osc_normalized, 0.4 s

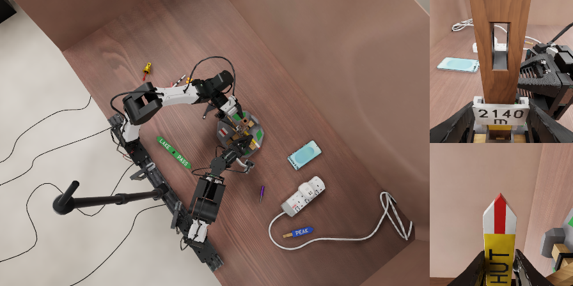R 416 -45 129, 99 11 0, 0 0 -100, 22. L 412 24 162, 10 -96 -25, -99 -11 0, 45. Camera 181 -132 1406, 8 12 -99, 81 -58 0

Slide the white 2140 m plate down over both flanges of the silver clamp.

[0.000, 0.000, 0.000, 0.000, 0.000, 0.000, 0.78, -0.001, 0.005, -0.025, 0.000, 0.000, 0.000, 0.28]
